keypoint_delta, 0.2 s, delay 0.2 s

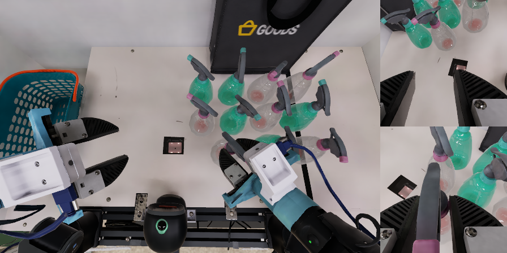R 97 405 60, -40 64 66, 84 -3 54, 31. L -141 315 55, 58 70 41, 26 32 -91, 43. Camera 583, -1 96 28, 100 1 0

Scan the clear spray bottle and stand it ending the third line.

R511517496557500536510503495 L500500500501502496499499504
